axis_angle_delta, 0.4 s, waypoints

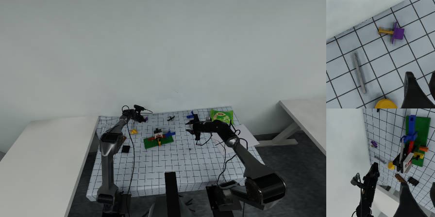R 316 -143 317, 49 50 -71, -82 0 -57, 28. L 541 185 122, 41 -20 -89, -46 -89 -1, 22. Camera -113 7 984, 66 -1 -75, -5 -100 -3

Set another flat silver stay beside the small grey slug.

right position: 0.3 -0.4 0.3; rotation: 0.17 -0.62 -0.76 1.1; gripper: 2.9
left position: 1.2 5.4 -3.6; rotation: -0.03 0.09 0.99 11.6; gripper: 2.2
